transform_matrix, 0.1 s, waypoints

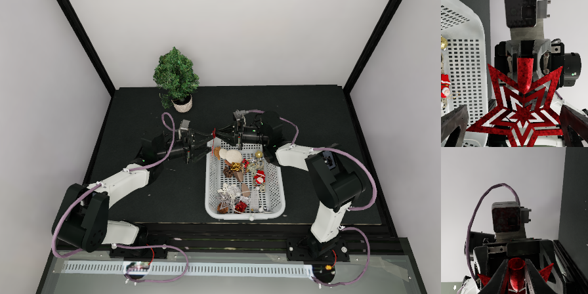R 331 33 225, 10 99 -1, -2 -1 -100, 13. L 291 61 219, 31 -94 -13, -1 -14 99, 73. Camera -182 -16 941, 54 4 -84, 2 -100 -4
right matrix: 0.994 -0.016 0.104 0.331 -0.104 -0.012 0.994 0.033 -0.015 -1.000 -0.014 0.225; gripper: 0.013
left matrix: 0.952 -0.009 0.307 0.291 0.303 -0.138 -0.943 0.061 0.051 0.990 -0.128 0.219; gripper: 0.073

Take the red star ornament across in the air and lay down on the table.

right matrix: 0.994 -0.015 0.107 0.331 -0.107 -0.010 0.994 0.033 -0.014 -1.000 -0.011 0.225; gripper: 0.000
left matrix: 0.947 -0.021 0.321 0.300 0.315 -0.130 -0.940 0.051 0.062 0.991 -0.117 0.225; gripper: 0.072
